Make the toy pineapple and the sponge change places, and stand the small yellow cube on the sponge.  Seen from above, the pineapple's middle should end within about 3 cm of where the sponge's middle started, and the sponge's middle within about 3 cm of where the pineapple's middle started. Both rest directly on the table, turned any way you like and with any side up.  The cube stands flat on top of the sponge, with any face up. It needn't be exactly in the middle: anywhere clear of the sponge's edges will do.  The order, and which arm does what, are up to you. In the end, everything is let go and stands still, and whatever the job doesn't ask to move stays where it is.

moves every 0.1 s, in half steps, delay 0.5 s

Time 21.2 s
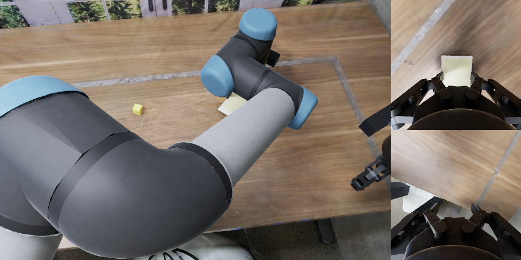C561 R590653304500600500586500551085 L530683371501600500582500443070

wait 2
L498500500500500500515
L498500500500500500515
L500500500500500500515
L500500500500500500515
hold
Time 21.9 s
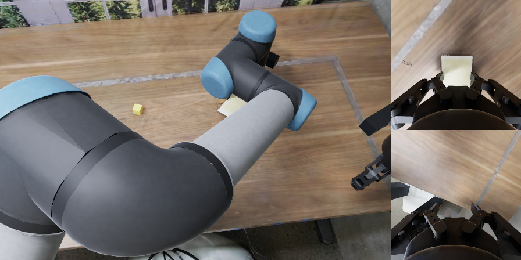C561 R590653304500600500586500551085 L530685371500600500582500443070

hold
hold
hold
hold
hold
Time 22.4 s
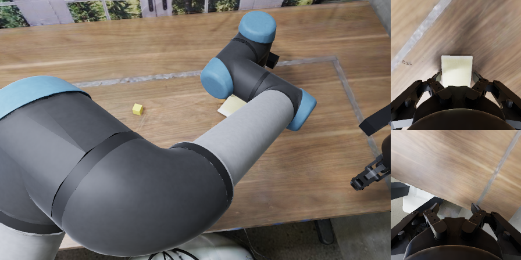C561 R590652304500600500586500551085 L530685370500600500582500443085

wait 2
L500488500
L500476500
L498448500
L496420500
L458406500500496500500
L420400497500490500500
L370420496500484500500
L332442494500478500500
L308462491502476498500
L294476490502472498500
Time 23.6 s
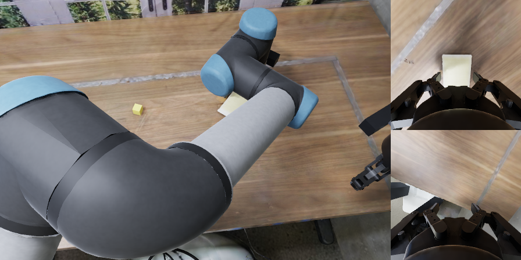C561 R590652304500600500586500551085 L529682370500600500582500443085

L288484489502472498500
L284488487502472498500
L294488488502472500500
L304490488502474500500
L330490490502478500500
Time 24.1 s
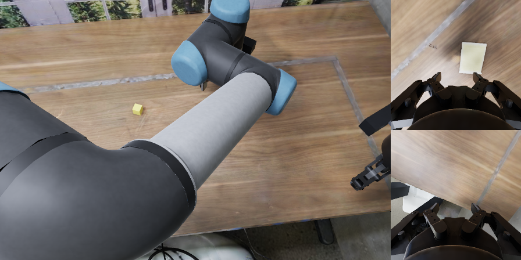C561 R590652304500600500586500551085 L513672369499600499586500449085

L350490491502480500500
L378490493500484498500
L400490494500486498500
L420490495500490498500
L436490496502492498500
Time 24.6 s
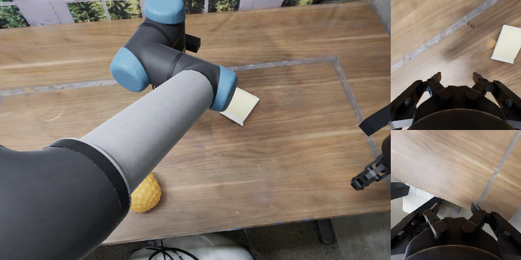C561 R590652304500600500586500551085 L480672368500600499593500463085

L456490499
L472490500
L484490501
L490490501
L494490500
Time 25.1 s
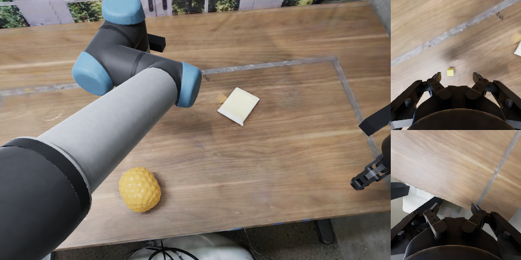C561 R590652304500600500586500551085 L462672366500600499596500471085

L496492500
L498494500
L500496500
hold
hold
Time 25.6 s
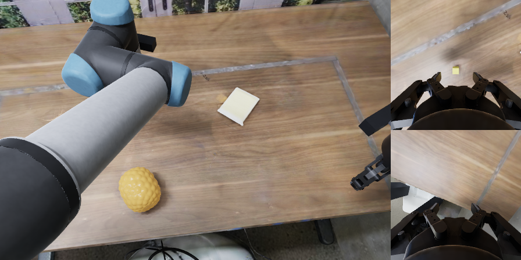C561 R590652304500600500586500551085 L458672366500600500596500472085

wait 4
L500510500500500502470
L498520498500500502470
L498536498500500500470
L498552498
L498558498498500500483
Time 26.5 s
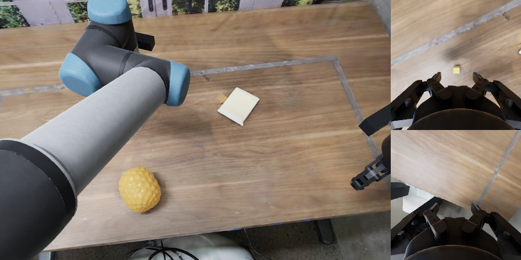C561 R590652304500600500586500551085 L457670366500600500596500472085

L498560498
L498554498
L498548498
L498540498
L498534498
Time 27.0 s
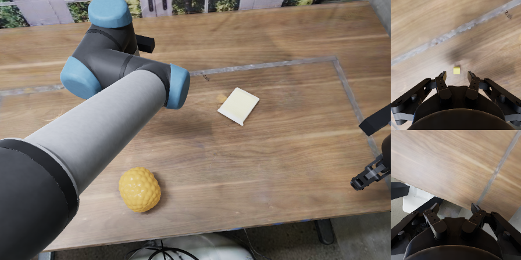C561 R590652304500600500586500551085 L457673366500600501596500472056

L498528498
L498522498
L498516498
L498514498
L498512498
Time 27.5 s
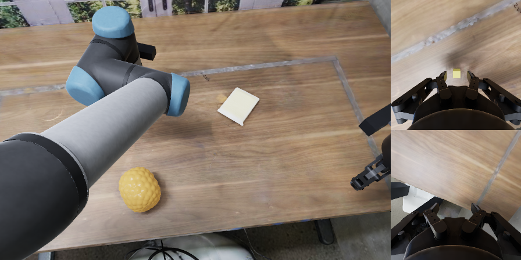C561 R590652304500600500586500551085 L457679366501600501596500472055

L498512498
L498512498
L498510498
L498508498
L498504498
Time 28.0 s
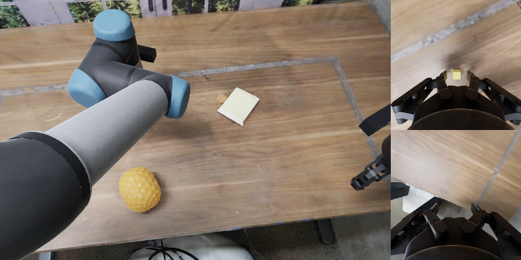C561 R590652304500600500586500551085 L457681366501600501596500472055

hold
hold
hold
hold
hold
hold
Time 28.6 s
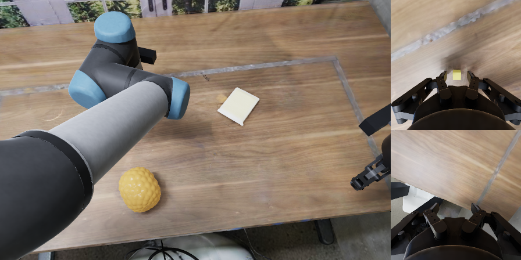C561 R590652304500600500586500551085 L457682366500600500596500472055

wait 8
L502498502500500500460
L502498500500500500460
L502500500500500500460
L500500500
L500500500500500500460
L500500500500500500472
L500500500500500500480
L500500500500500500480
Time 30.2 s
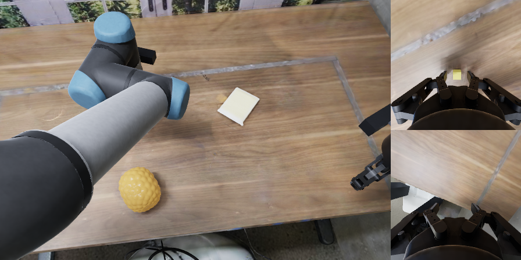C561 R590652304500600500586500551085 L457682366500600500596500472048

L500500500500500500480
hold
hold
hold
hold
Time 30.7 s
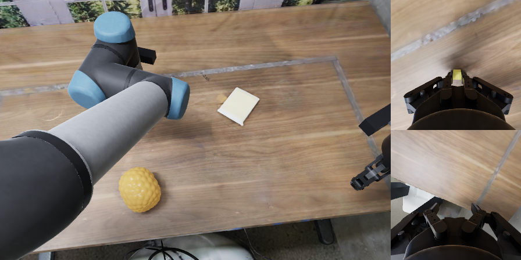C561 R590652304500600500586500551085 L457682366500600500596500472020

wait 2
L500492500
L500482500
L500460500
L502440500
L502428500
L502422502
L500440502
L500458502
L500476500
L500488500
L500494500
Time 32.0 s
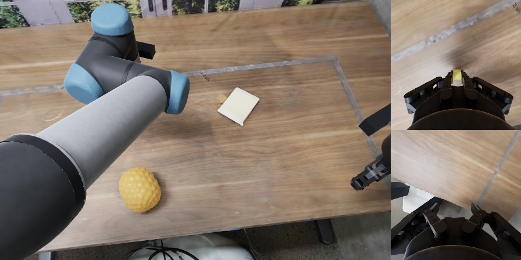C561 R590652304500600500586500551085 L457676366500600500596500472020

L500496500
hold
hold
hold
hold
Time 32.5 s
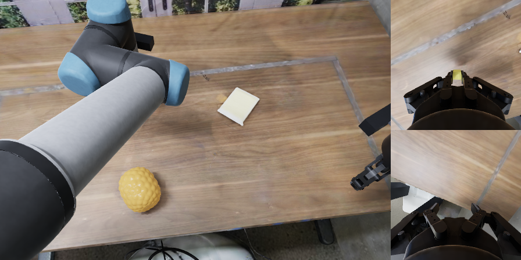C561 R590652304500600500586500551085 L457670366500600500596500472020

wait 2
L512500501
L522498501
L548494503
L572490504
L608488506
L638488508
L668494510
L688500509
L700504510
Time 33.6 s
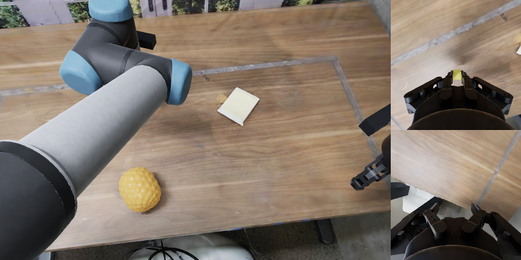C561 R590652304500600500586500551085 L459669366500600500596500472020

L706508508
L708508508
L710510508
L698514508
L686520507
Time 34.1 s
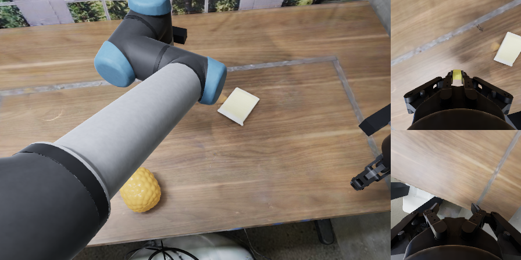C561 R590652304500600500586500551085 L479666368501600500596500472020

L656534505
L628548504
L592558501
L562566500
L538564498
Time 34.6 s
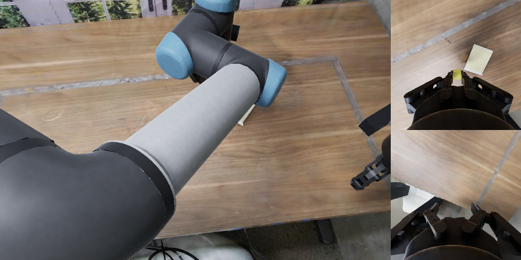C561 R590652304500600500586500551085 L510666370501600500596499472020

L522562497
L512554497
L506548496
L504538496
L502530496
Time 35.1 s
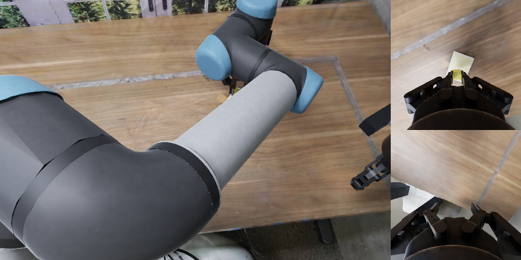C561 R590652304500600500586500551085 L527671371501600500596499472020

L502524496
L500520494
L500518494
L500516494
L500514496
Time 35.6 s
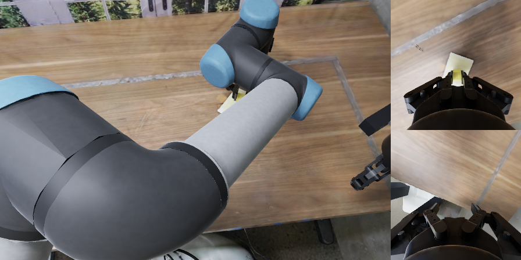C561 R590652304500600500586500551085 L529676371501600501596499472020

L500512496
L500510496
L500508496
L500506498
L500504498
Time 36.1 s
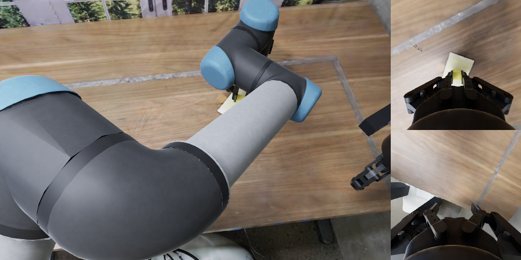C561 R590652304500600500586500551085 L530678371501600500596499472020

hold
hold
hold
L500502500500500500540
L500500500500500500540
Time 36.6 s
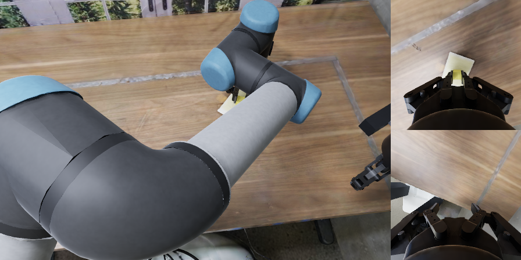C561 R590652304500600500586500551085 L530679371500600500596500472020

L500500500500500500540
L500500500500500500540
L500500500500500500532
L500500500500500500517
hold
hold
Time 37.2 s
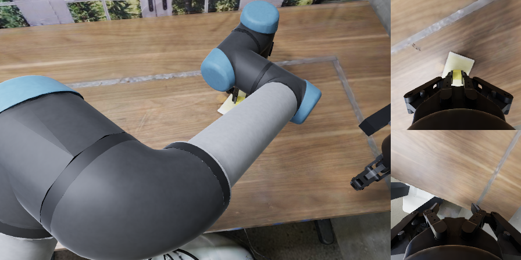C561 R590652304500600500586500551085 L530679370500600500596500472024

hold
hold
hold
hold
hold
